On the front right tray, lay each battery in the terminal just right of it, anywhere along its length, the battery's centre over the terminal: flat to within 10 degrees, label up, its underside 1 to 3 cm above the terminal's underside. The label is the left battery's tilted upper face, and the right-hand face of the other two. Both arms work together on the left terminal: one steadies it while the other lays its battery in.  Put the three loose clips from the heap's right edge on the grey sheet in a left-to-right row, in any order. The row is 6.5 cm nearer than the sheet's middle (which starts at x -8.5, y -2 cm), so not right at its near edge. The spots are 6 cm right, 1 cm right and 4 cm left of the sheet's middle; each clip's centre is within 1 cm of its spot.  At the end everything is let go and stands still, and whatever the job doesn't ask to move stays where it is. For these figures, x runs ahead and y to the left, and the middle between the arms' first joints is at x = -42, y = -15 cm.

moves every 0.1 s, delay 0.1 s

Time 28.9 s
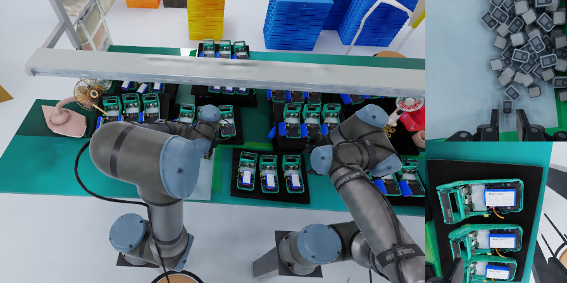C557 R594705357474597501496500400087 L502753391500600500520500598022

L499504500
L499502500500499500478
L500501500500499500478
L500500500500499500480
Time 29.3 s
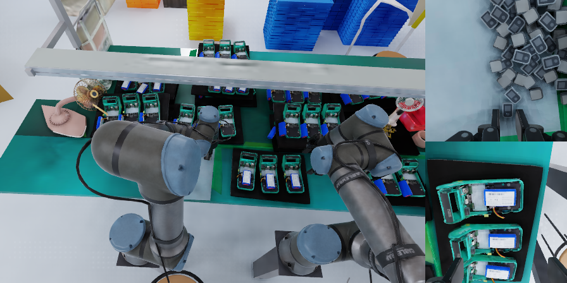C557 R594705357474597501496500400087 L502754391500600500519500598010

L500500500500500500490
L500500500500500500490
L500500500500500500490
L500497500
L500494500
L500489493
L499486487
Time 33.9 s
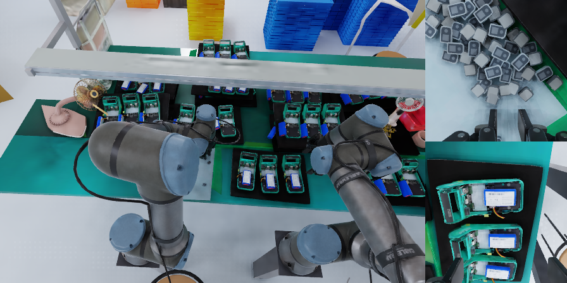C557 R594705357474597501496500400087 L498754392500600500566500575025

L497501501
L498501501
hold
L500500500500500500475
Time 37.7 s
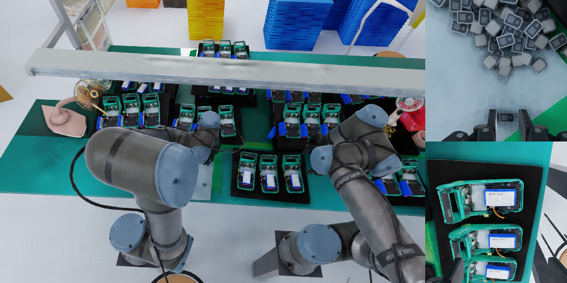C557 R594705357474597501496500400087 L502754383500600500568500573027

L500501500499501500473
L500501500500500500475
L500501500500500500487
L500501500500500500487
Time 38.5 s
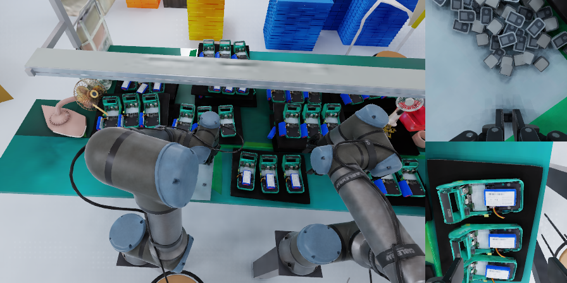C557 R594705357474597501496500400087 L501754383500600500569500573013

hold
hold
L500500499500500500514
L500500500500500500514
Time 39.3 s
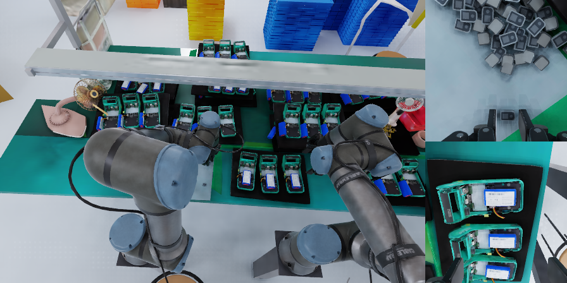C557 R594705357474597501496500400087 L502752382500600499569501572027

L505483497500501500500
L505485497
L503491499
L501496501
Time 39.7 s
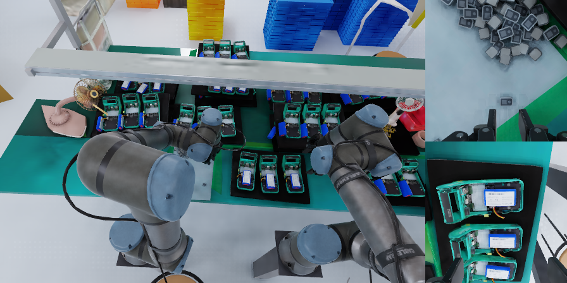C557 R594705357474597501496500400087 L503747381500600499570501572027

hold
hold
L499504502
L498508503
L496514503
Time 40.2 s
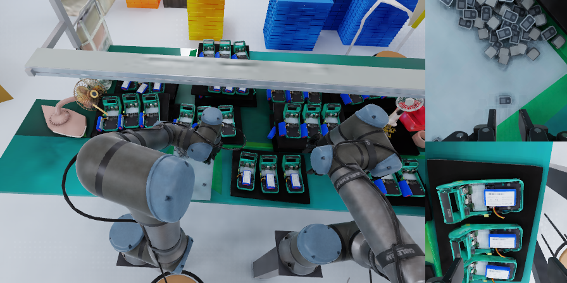C557 R594705357474597501496500400087 L503747382500600500570500572027

L495518503
L495517502
L497513501
L499507500
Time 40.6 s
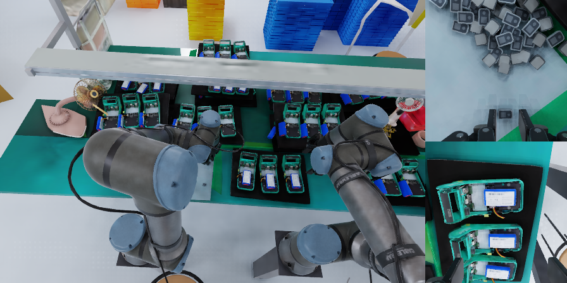C557 R594705357474597501496500400087 L502753383500600500570500572027

L500505500
L499502499500501500473
L499502500500501500473
L499501499500501500475
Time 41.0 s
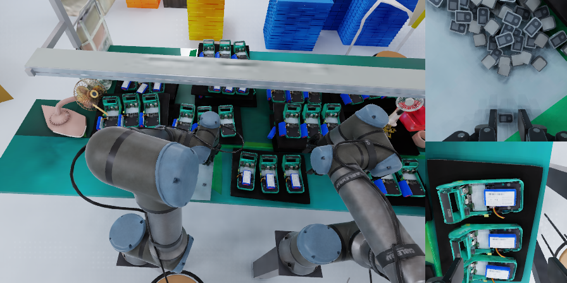C557 R594705357474597501496500400087 L501754383500600500570500571014

L500500500500500500486
L500500500500500500486
L500500500500500500486
L500498500
L500495500
L497490495
L494487490
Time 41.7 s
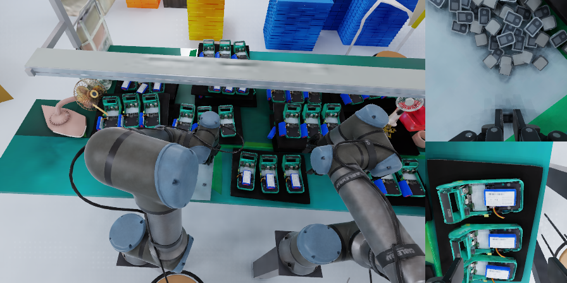C557 R594705357474597501496500400087 L501752383500600500570500571014

L484487475
L477489463
L470494450
L467499444
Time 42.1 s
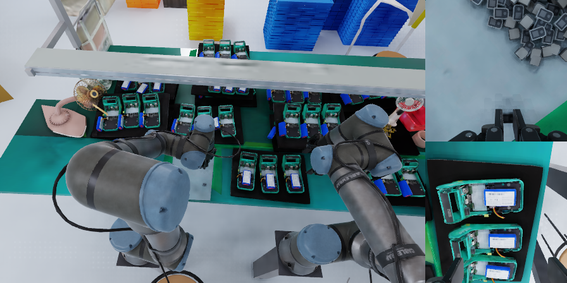C557 R594705357474597501496500400087 L494748371500600500570500571014

L471505451
L477508463
L488511481
L493511490
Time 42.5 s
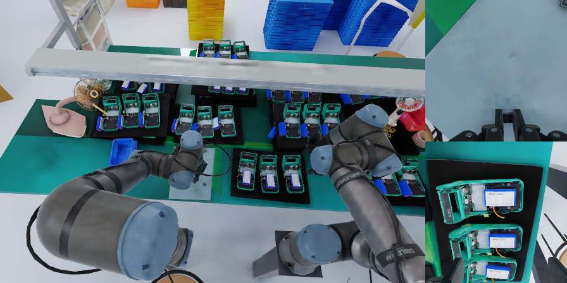C557 R594705357474597501496500400087 L485751356500600500570500571014

L498508497
L499505498
L500502499500500500514
L499502500500500500511
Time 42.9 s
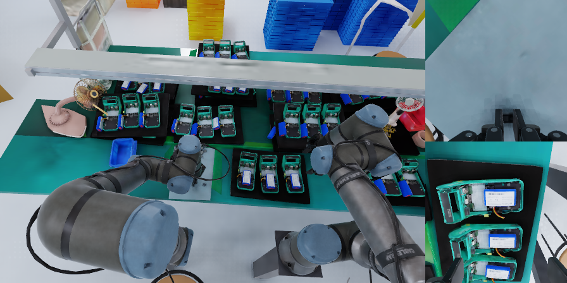C557 R594705357474597501496500400087 L484753355500600500570500571018

L499501499500500500511
hold
hold
hold
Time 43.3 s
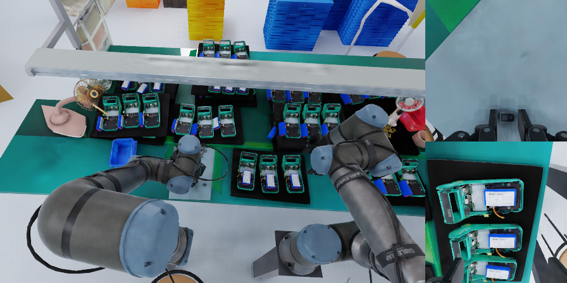C557 R594705357474597501496500400087 L484753355500600500570500571025

hold
L501497502
L502494505500501500500
L507490519500504500490
L511489530500507500490
L516489546500510500491
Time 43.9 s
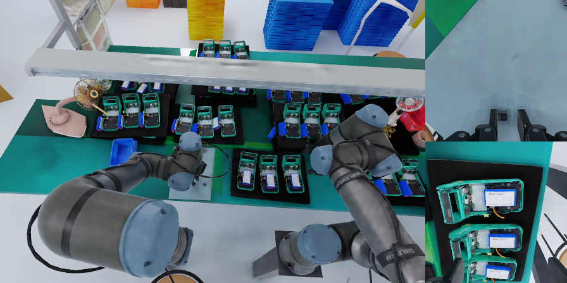C557 R594705357474597501496500400087 L486750361500600500573500568015

L519491553500511500500
L520493554500512500500
L518495549500511500500
L512497535500508500500
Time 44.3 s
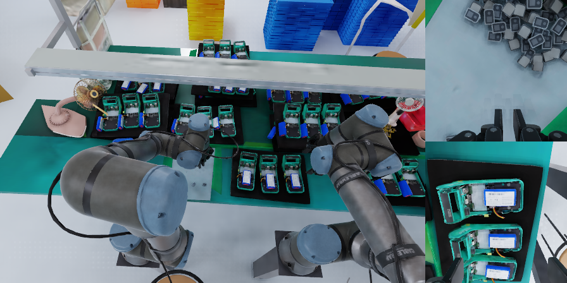C557 R594705357474597501496500400087 L493747380500600500582500557015

L508498524500505500500
L504499510
L502499505
hold
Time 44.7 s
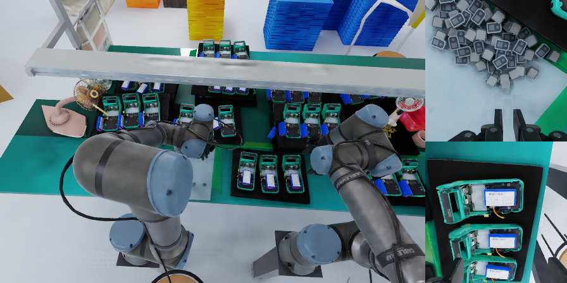C557 R594705357474597501496500400087 L496747385500600500585500553015

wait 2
L499504502
L498508503
L496515505
L495518505
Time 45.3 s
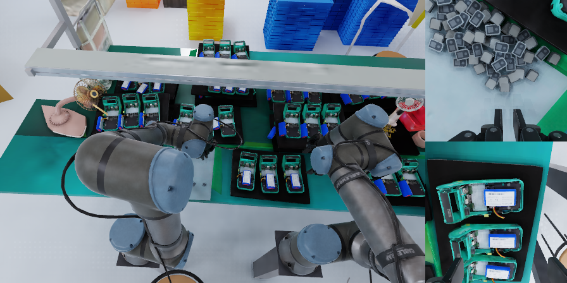C557 R594705357474597501496500400087 L495749387500600500585500553015

L496516504
L498512502
L498507502
L497505504
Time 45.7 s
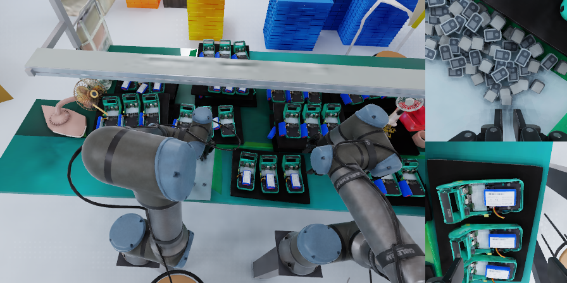C557 R594705357474597501496500400087 L494754388500600500585500553015

L496502504
L497501504
L499500502
L500500502
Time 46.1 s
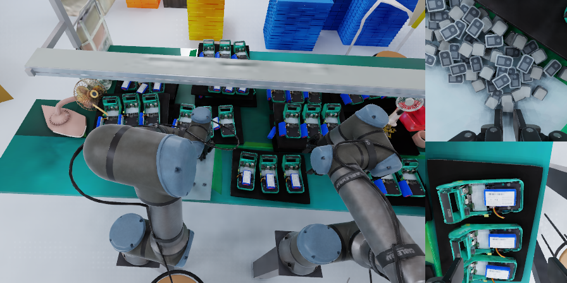C557 R594705357474597501496500400087 L493754389500600500585500553015

L500500501500500500485
L500500501500500500485
L500500500500500500486
L500500500500500500489
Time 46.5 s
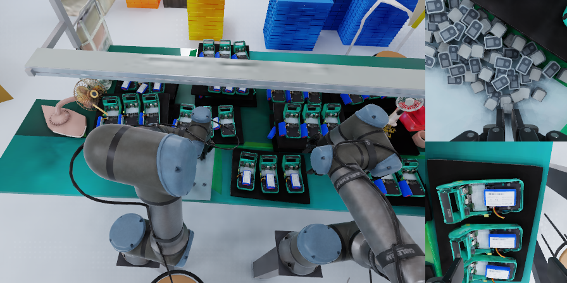C557 R594705357474597501496500400087 L493754389500600500585500553011

L499500500500500500489
L499500500500500500489
L500497500
L500495500
L498490496
L496487492
L488486477
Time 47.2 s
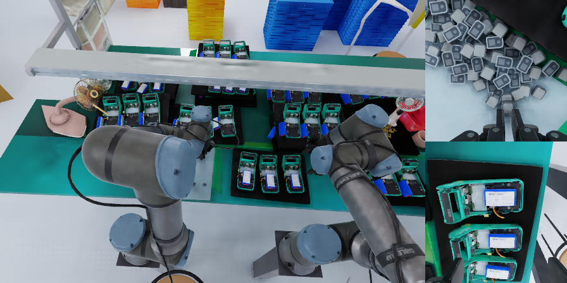C557 R594705357474597501496500400087 L492751388500600500585500553011

L482489466
L474493451
L470496444
L468499441
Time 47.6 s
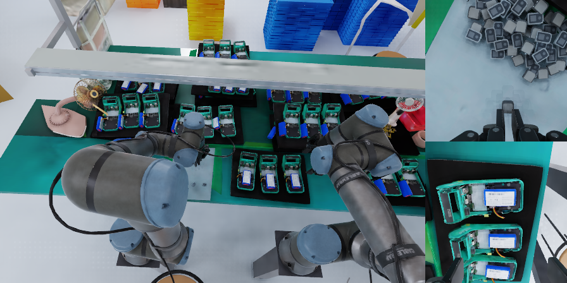C557 R594705357474597501496500400087 L484749372500600500585500553011

L470501444
L477506456
L482508467
L491510483
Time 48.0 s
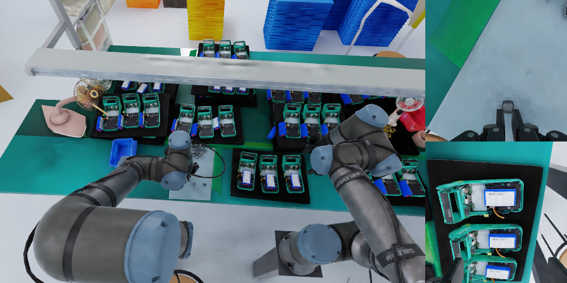C557 R594705357474597501496500400087 L474750355500600500585500553011

L496510492
L500507499
L500505499
L500501500500500500514
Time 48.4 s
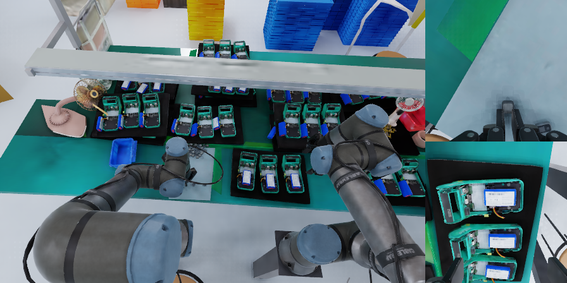C557 R594705357474597501496500400087 L473753353500600500585500553011

L499501500500500500514
L499500500500500500514
L500500500500500500505
hold
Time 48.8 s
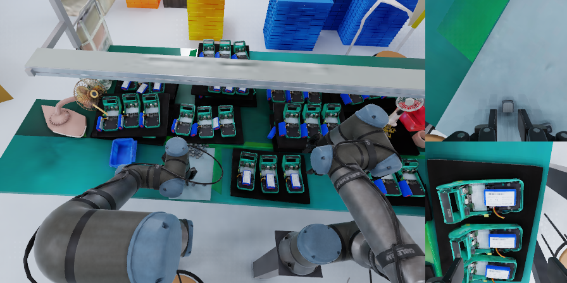C557 R594705357474597501496500400087 L473753353500600500585500553025

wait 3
L499496501
L499491501
L495477501500500500540
L492466501500500500540
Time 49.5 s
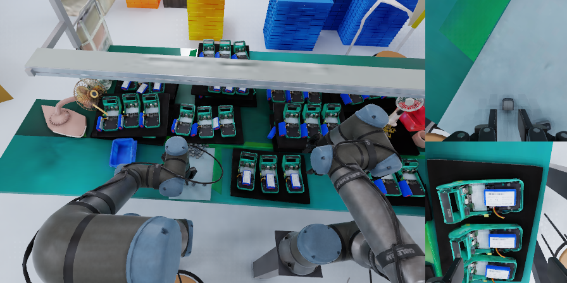C557 R594705357474597501496500400087 L472748353500600499585500553033

L484451501500500500540
L478444501500500500540
L475444502501500500537
L477450502501500500525
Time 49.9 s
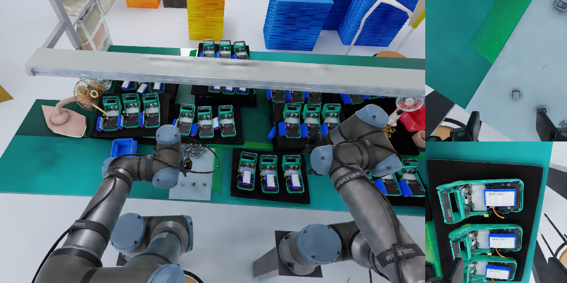C557 R594705357474597501496500400087 L466731353500600499585500553074

L484464501500500500514
L489475501
L495489500
L497495501
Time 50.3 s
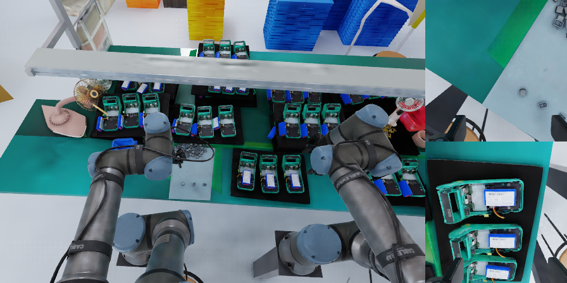C557 R594705357474597501496500400087 L461721353500600499585500553087

hold
hold
hold
hold
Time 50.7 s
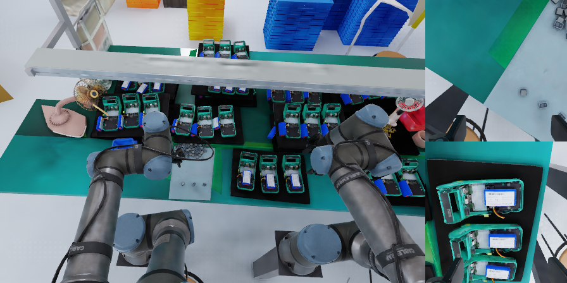C557 R594705357474597501496500400087 L461721353500600499585500553087

hold
hold
hold
hold
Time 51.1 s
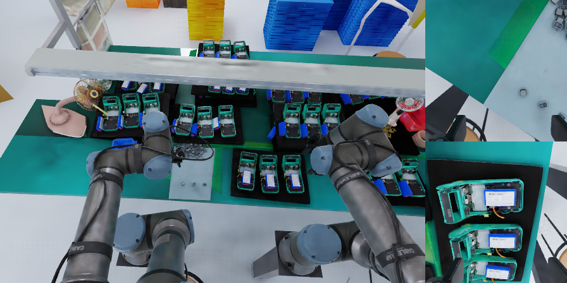C557 R594705357474597501496500400087 L461721354500600499585500553087

hold
hold
hold
hold
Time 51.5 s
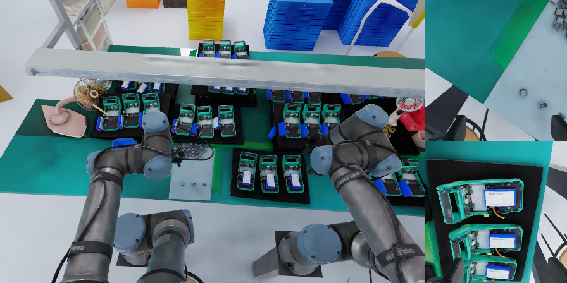C557 R594705357474597501496500400087 L461721354500600499585500553087

done
